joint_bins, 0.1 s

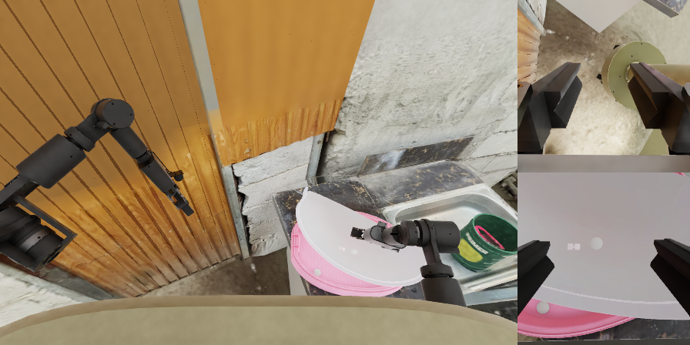R joints -91 87 96 -100 -5 75 18, 526 -393 198, 40 -16 -90, -38 -92 0, 76. L joints -137 -81 131 -68 -57 95 18, 550 231 377, -14 -37 -92, -80 -50 32, 42. Torso joints 433. Base. Camera 117 1 1018, 67 0 -74, 0 -100 0

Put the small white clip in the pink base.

128 128 128 128 128 128 128 255 128 128 128 128 128 128 128 143 128 128 128 128
